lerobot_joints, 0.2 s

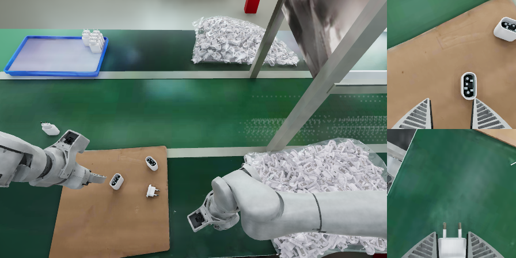R joints 22 -53 -110 -136 10 -55 64, 367 -129 51, -1 2 -100, 90 44 0, 33. L joints -26 70 98 -110 -131 67 41, 498 247 130, 24 -11 -97, -42 -91 0, 49. Camera 246 -31 810, 52 -6 -85, -5 -100 4
{"right_j1.pos": 22.2, "right_j2.pos": -53.1, "right_j3.pos": -110.4, "right_j4.pos": -135.9, "right_j5.pos": 10.2, "right_j6.pos": -55.4, "right_j7.pos": 63.5, "right_grip.pos": 27, "left_j1.pos": -26.0, "left_j2.pos": 70.2, "left_j3.pos": 97.7, "left_j4.pos": -110.0, "left_j5.pos": -130.6, "left_j6.pos": 66.7, "left_j7.pos": 41.2, "left_grip.pos": 41}

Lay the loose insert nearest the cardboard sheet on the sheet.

{"right_j1.pos": 22.4, "right_j2.pos": -52.8, "right_j3.pos": -110.5, "right_j4.pos": -136.0, "right_j5.pos": 10.2, "right_j6.pos": -55.7, "right_j7.pos": 63.4, "right_grip.pos": 0, "left_j1.pos": -26.0, "left_j2.pos": 70.2, "left_j3.pos": 97.7, "left_j4.pos": -110.0, "left_j5.pos": -130.6, "left_j6.pos": 66.7, "left_j7.pos": 41.2, "left_grip.pos": 42}
